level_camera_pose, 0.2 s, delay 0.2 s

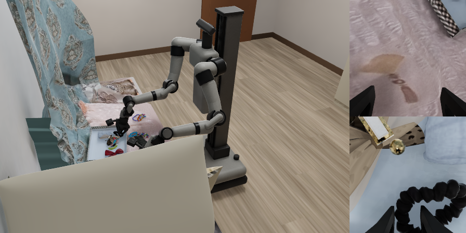R -355 1222 1581, -28 95 -13, -43 0 90, 24. L -210 1121 1220, -60 76 23, 36 1 93, 62. Base. Camera 1242, 0 56 83, 100 0 0
R411805645472595487457500590024 L447780555440576523536501593062 B500500500

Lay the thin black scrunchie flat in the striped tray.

R411804646472595487458500591027 L447780555440576523536501593063
